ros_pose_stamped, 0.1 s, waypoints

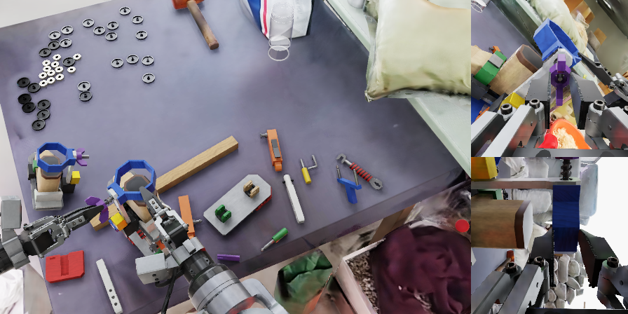R 519 25 322, 98 21 -2, 1 4 100, 24. L 531 107 321, 19 -98 -12, -67 -21 71, 19. Camera 107 52 1030, 50 -23 -84, -42 -91 0
right_pose: {position: {x: 0.5188, y: 0.0251, z: 0.3223}, orientation: {x: 0.439, y: 0.561, z: 0.537, w: 0.451}}
right_gripper: {position: 0.0236}
left_pose: {position: {x: 0.5307, y: 0.1066, z: 0.3212}, orientation: {x: 0.716, y: -0.214, z: 0.308, w: 0.589}}
left_gripper: {position: 0.0193}

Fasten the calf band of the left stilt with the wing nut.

right_pose: {position: {x: 0.5191, y: 0.0252, z: 0.3222}, orientation: {x: 0.440, y: 0.561, z: 0.537, w: 0.451}}
right_gripper: {position: 0.0105}
left_pose: {position: {x: 0.5317, y: 0.1035, z: 0.3212}, orientation: {x: 0.719, y: -0.216, z: 0.307, w: 0.585}}
left_gripper: {position: 0.0059}
